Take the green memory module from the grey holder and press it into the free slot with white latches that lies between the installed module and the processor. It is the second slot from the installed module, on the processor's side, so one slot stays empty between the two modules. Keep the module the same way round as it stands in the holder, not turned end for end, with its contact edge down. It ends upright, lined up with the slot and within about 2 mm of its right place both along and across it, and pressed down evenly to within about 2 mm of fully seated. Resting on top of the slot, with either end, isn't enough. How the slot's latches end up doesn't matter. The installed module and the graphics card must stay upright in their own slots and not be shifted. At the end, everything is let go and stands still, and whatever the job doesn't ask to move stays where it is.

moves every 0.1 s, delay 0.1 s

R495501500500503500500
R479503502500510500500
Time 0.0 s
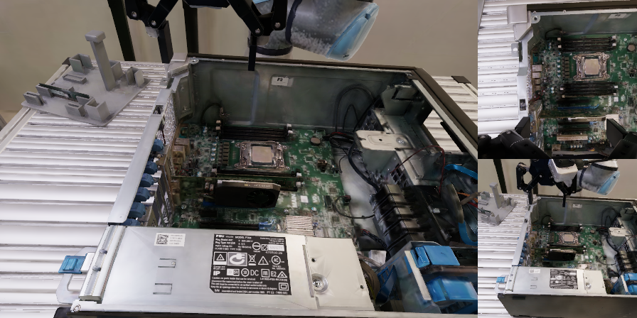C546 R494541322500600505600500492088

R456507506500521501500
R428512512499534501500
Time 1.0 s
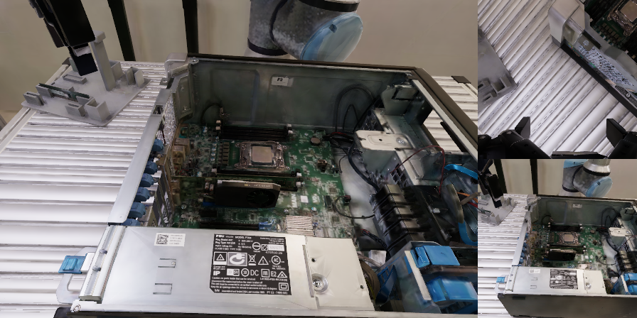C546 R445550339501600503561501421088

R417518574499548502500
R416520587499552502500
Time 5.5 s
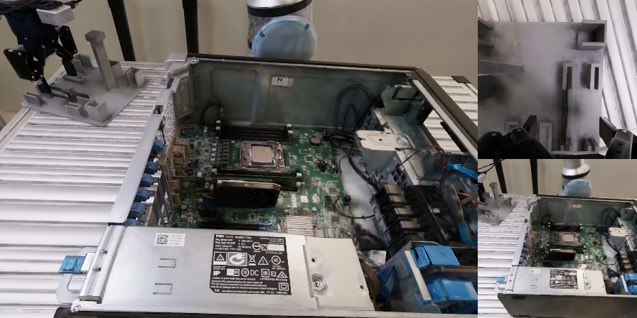C546 R404590387500600500472500404061

R501514500500500500460
R501511500500500500466
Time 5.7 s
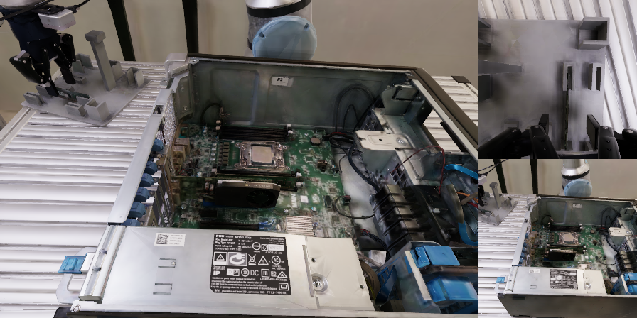C546 R404591387500600500472500404048

R501508500500500500466
R501506500500500500477
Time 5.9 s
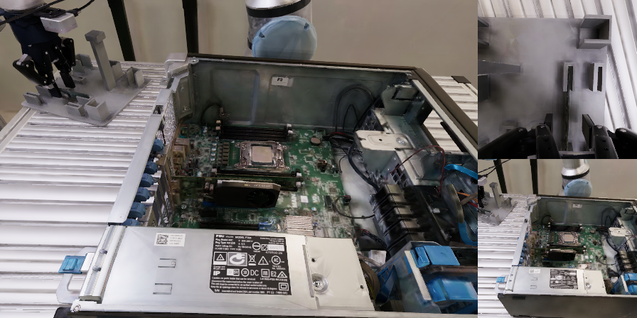C546 R404592387500600500472500404024

R501505500500500499490
R501503500500500499485
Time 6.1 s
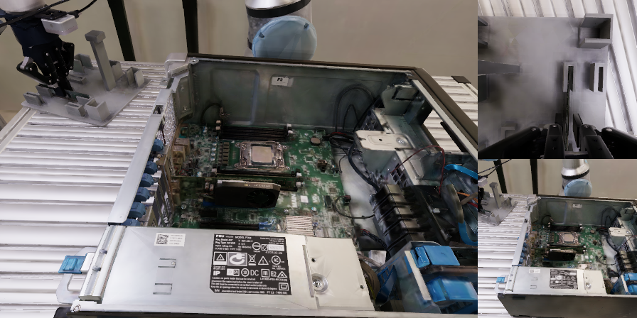C546 R404593387500600500472500404014

R501503500500500499486
R501502500500500500486
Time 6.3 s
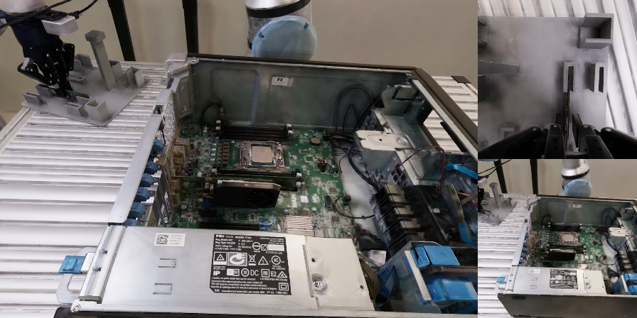C546 R404593387500600500472500404015

R501501500500500500486
hold
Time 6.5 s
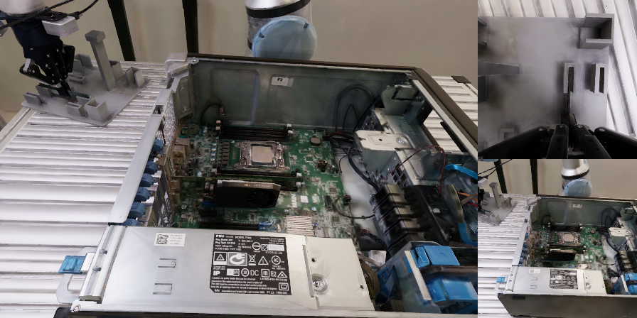C546 R404594387500600500472500404003

hold
hold
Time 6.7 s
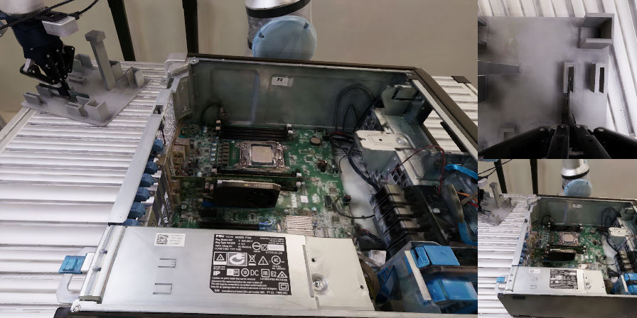C546 R404594387500600500472500404002

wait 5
R501497500
R501494500
R501488500
R500482500
R499481500
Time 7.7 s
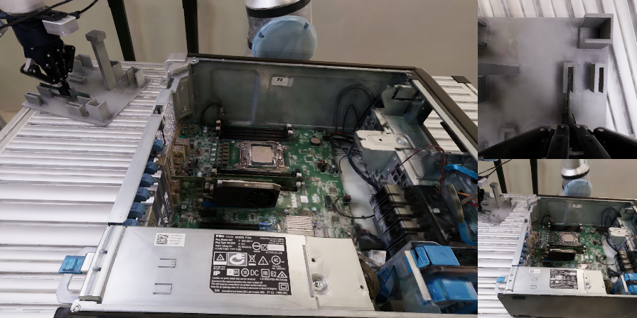C546 R404592387500600500472500404002

R499479500
R499478500
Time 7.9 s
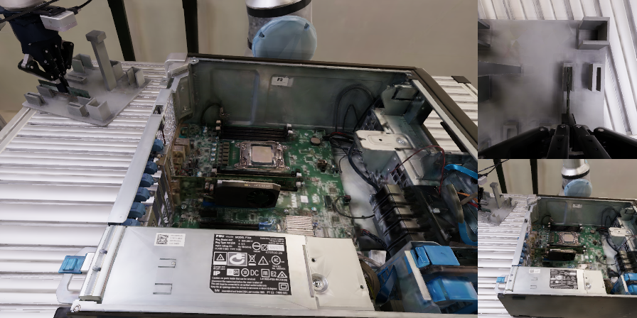C546 R404590387500600500472500404002

R499478500
R499482500
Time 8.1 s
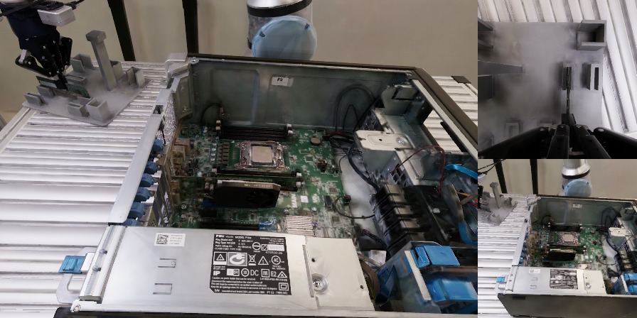C546 R404588387500600500472500404002

R499487500
R499492500
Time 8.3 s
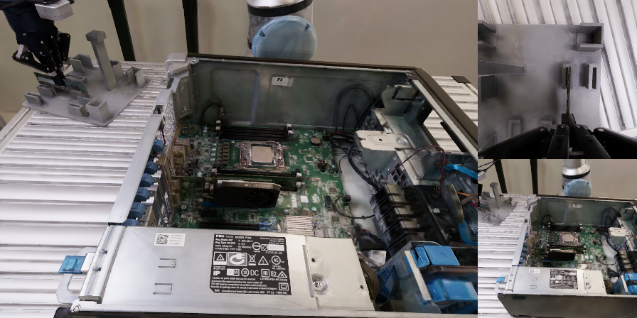C546 R404586387500600500472500404002

R499495500
R499497500
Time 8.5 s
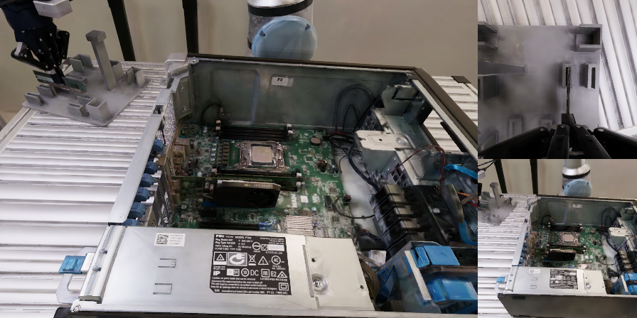C546 R404585387500600500472500404002

R499498500
hold
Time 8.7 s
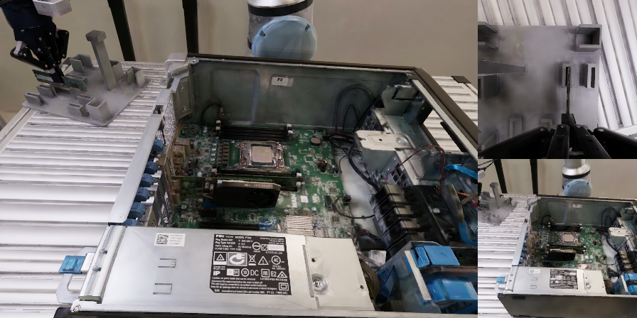C546 R404585387500600500472500404002

hold
hold
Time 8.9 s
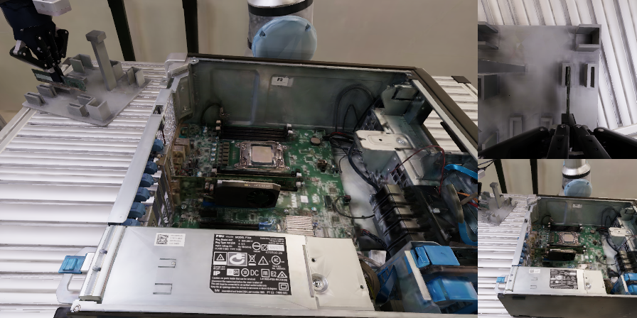C546 R404585387500600500472500404002

hold
R507491490
R526466467500498500499
R557434437500495500499
R554439441500495500499
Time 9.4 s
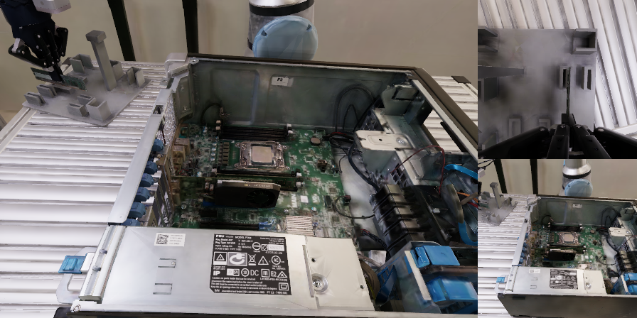C546 R407580383500600500473500404002

R583418426500494500499
R567438445500495500499
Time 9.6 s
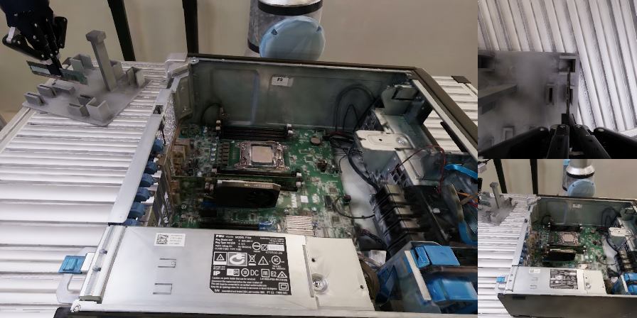C546 R415571374500600500475500403002

R591426440500494500499
R572445457500495500499
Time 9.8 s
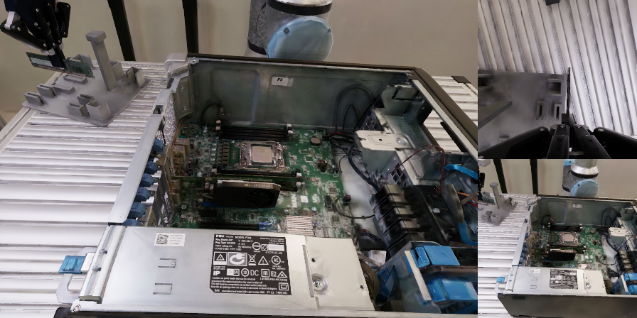C546 R424562367500600500477500403002

R585440459500495500499
R577450468500495500499
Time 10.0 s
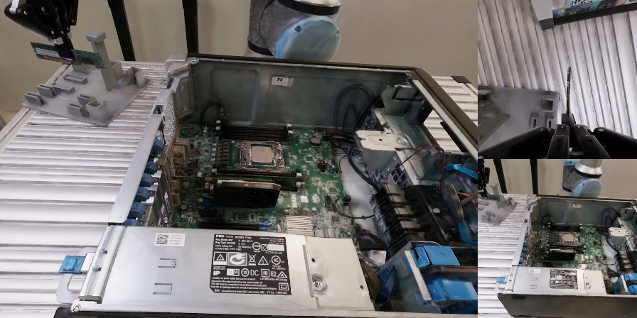C546 R434555361500600500479500402002

R559463478500497500499
R539476486
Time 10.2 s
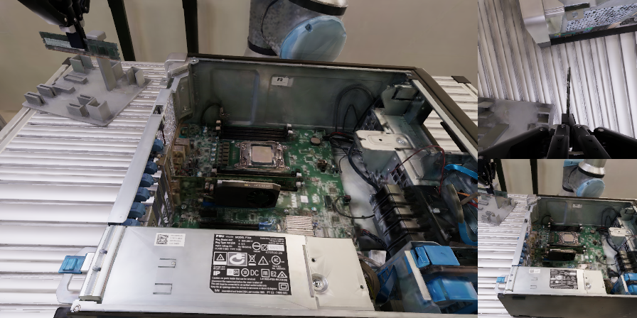C546 R443549357500600500481500402002

R522487493
R511494497
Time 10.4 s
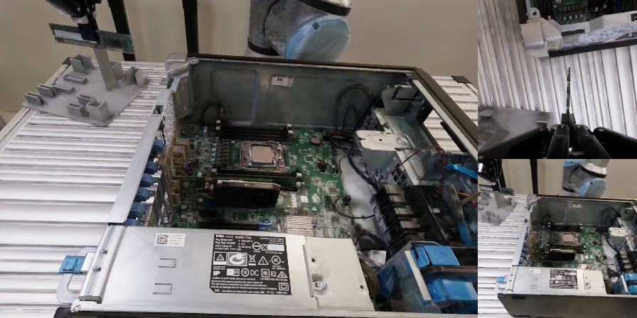C546 R447546356500600500482500402002

R505497498
R503499499
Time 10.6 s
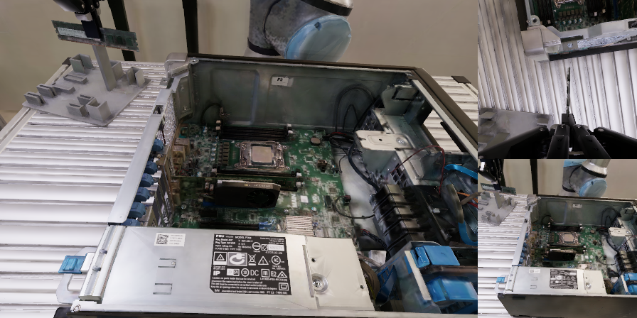C546 R448546356500600500482500402002

hold
hold
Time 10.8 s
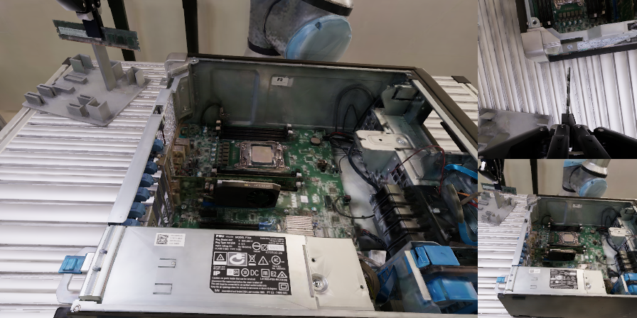C546 R449546356500600500482500402002

hold
hold
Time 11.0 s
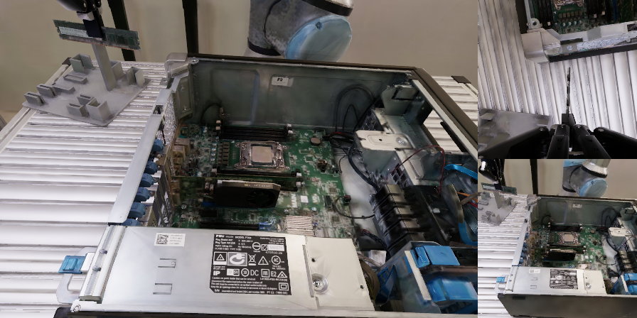C546 R449546356500600500482500402002

hold
R505501495500499500499
R521501480500497500499
R546501461500495500499
R574501443500493500499
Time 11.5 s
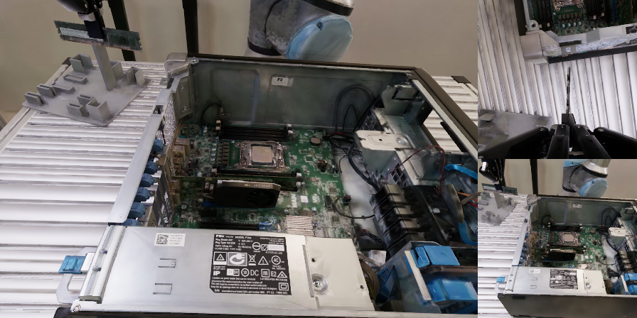C546 R451546353500600500483500401002

R600501433500491500499
R585501446500492500499
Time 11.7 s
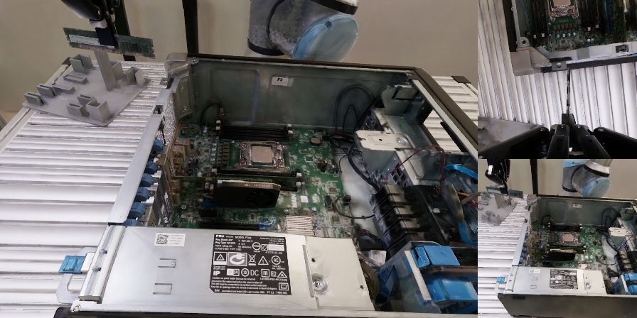C546 R458546347500600500485500401002

R597501449500491500499
R601502457500491500499
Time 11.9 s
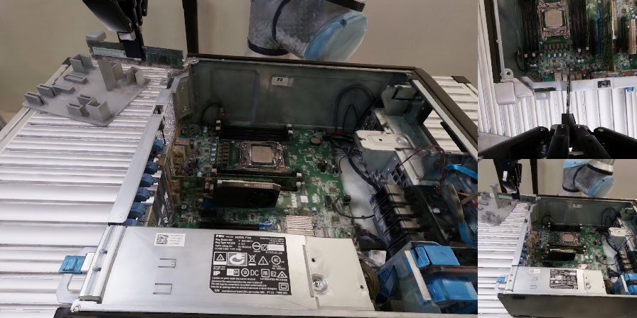C546 R472546338500600500490500400002

R601502464500491499499
R586501474500493499499
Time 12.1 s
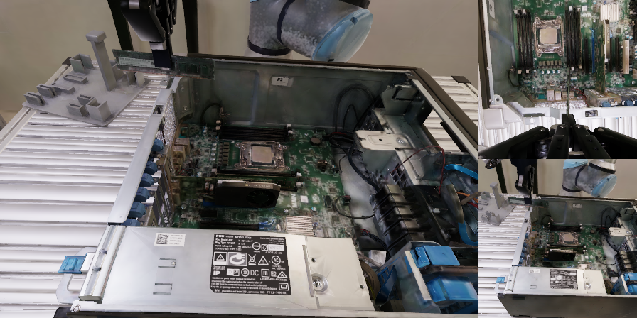C546 R484546333500600500494500400002

R561501484500495500499
R537501492
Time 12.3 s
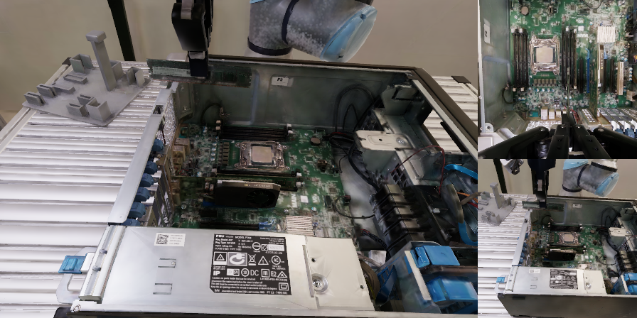C546 R494546330500600500497500400002

R520501496
R510501499
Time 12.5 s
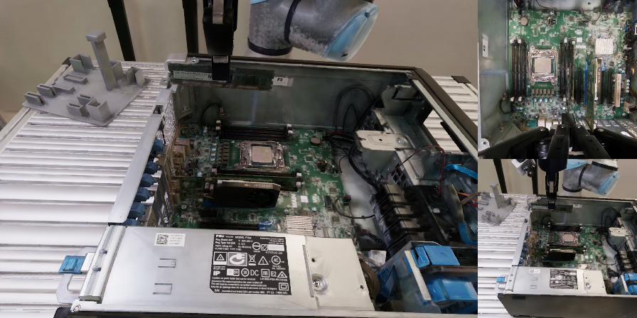C546 R498546329500600500498500400002

R504500499
R502500500
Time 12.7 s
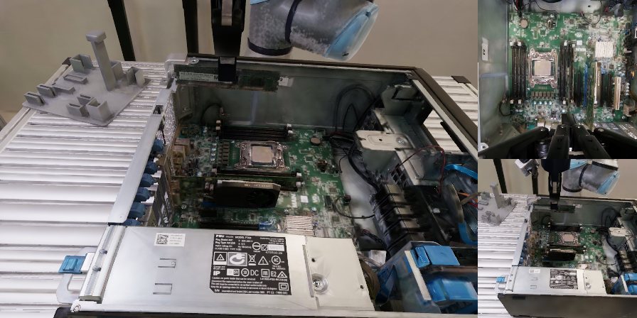C546 R499546329500600500498500400002

hold
hold
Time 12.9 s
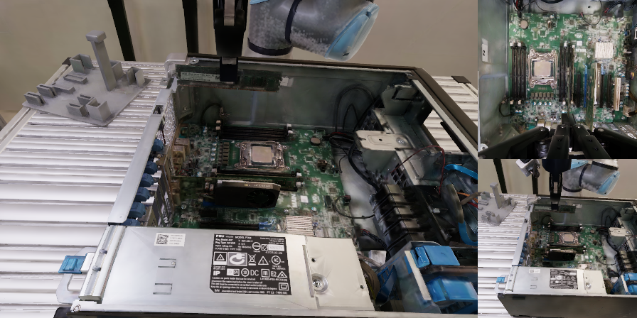C546 R499546329500600500498500400002

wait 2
R501509498
R506532493
R515563489
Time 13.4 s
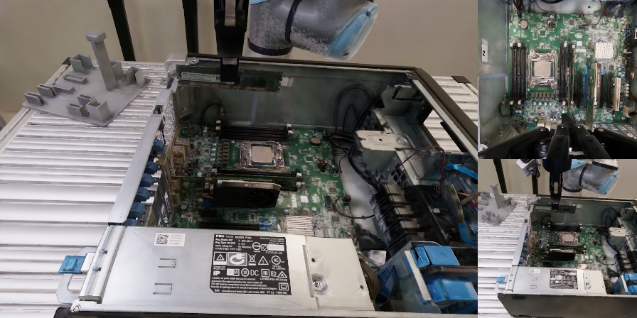C546 R499547329500600500498500400002

R526592488
R536609493
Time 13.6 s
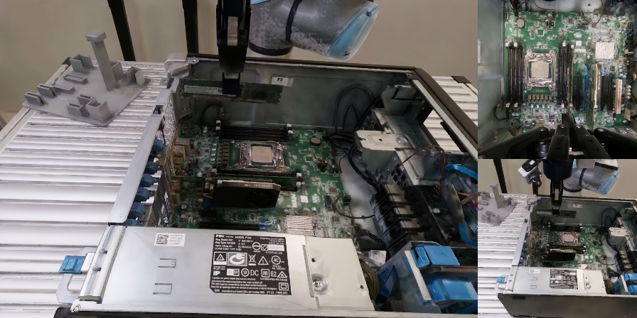C546 R501555327500600500498500400002

R540608500
R537589506
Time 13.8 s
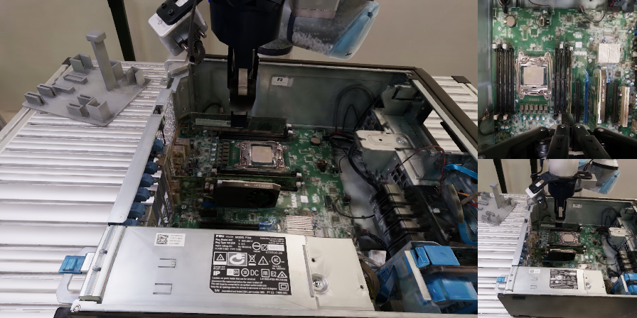C546 R506569326500600500498500400002

R527561507
R517537506
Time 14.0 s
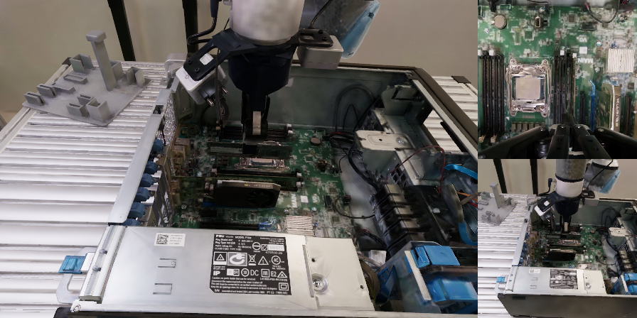C546 R509577326500600500498500400002

R509519504
R505510502
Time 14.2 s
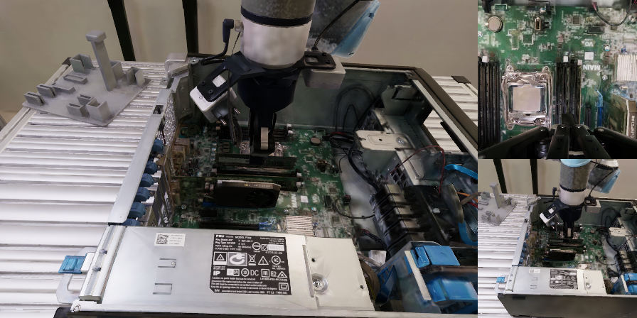C546 R512583327500600500498500400002

R502505501
R501503500
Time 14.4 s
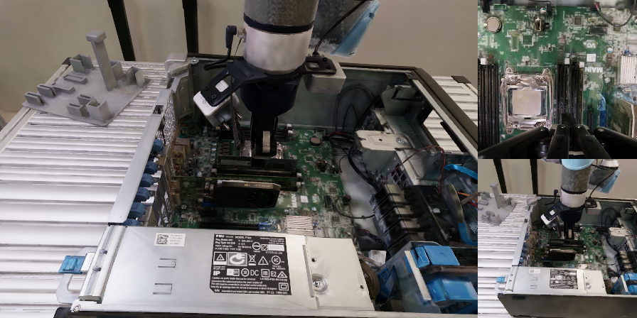C546 R512584327500600500498500400002

hold
hold
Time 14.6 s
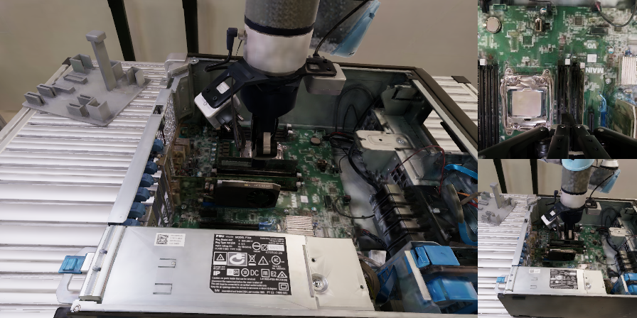C546 R512585327500600500498500400002

hold
hold
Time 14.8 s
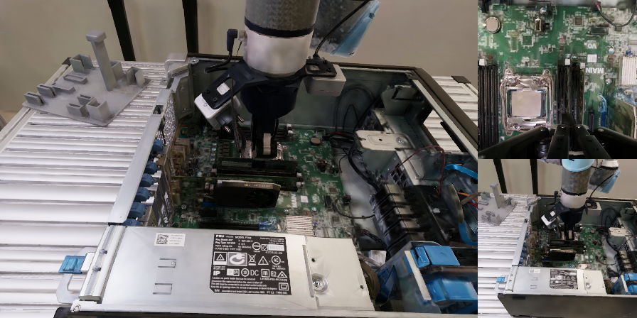C546 R512585327500600500498500400002

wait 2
R499501500
R499503500500500501499
R499504501
R499506501500500502499
R500507501
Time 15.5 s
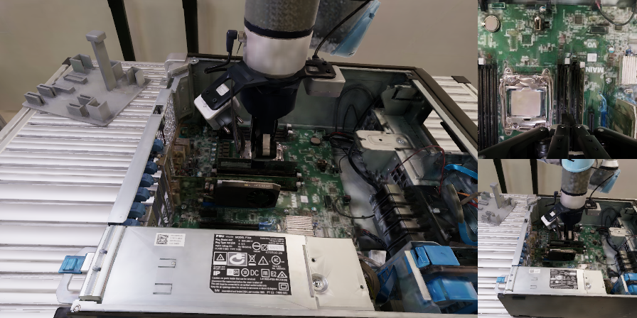C546 R512585327499600500498500400002

R501507501
R501507500
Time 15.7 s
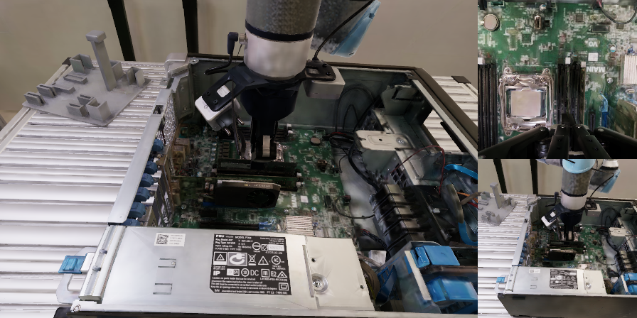C546 R512586327498600500498500400002

R501506500
R501505500
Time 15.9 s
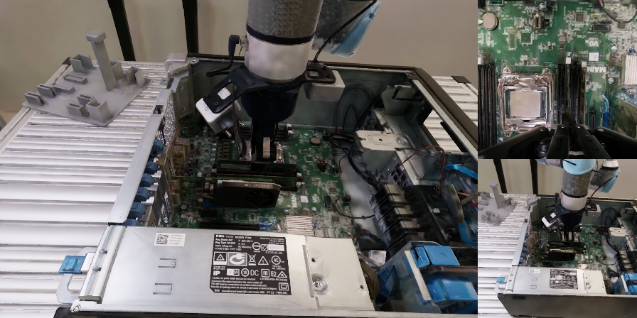C546 R512587327498600500498500400002

R500505501
R500504501
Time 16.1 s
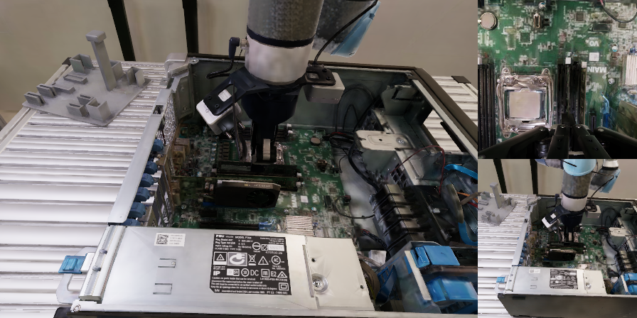C546 R512587327498600500498500400002

R500504501
R500504501
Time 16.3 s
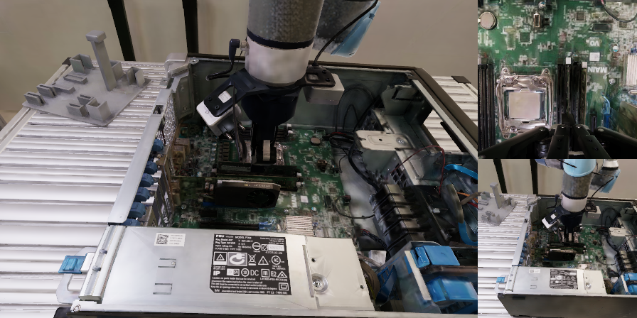C546 R512588327498600500498500400002

R500504500
R500504500
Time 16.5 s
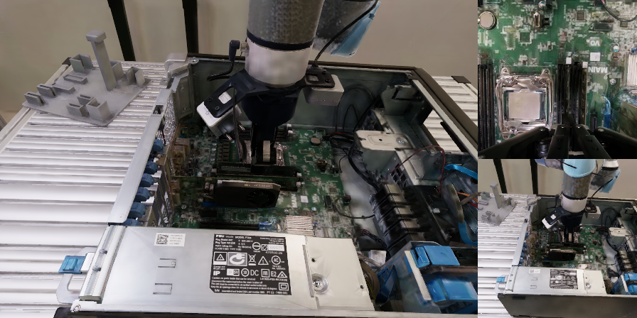C546 R512588327498600500498500400002

R500504500
R500504500
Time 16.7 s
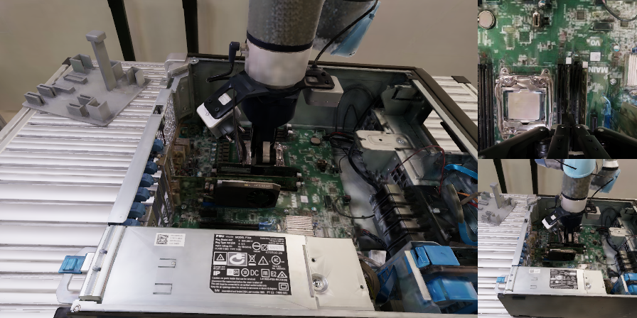C546 R512589327498600500498500400002

R500503501
R500503501
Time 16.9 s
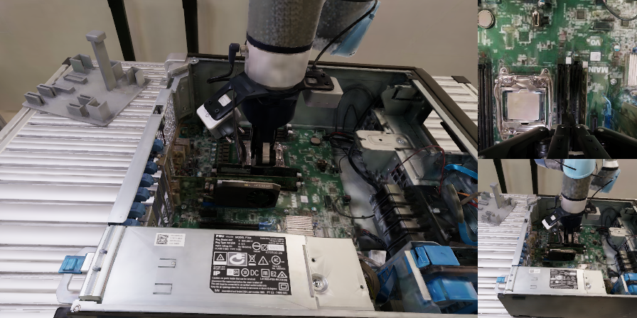C546 R512589327498600500498500400002

R500503501500500499499
R500504500
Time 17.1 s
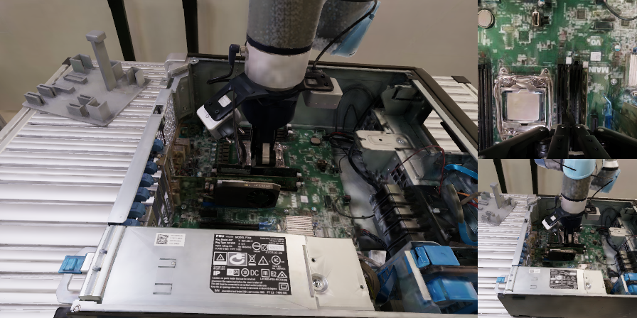C546 R512589327498600500498500400002

R500504500500500497499
R500503500500500497499
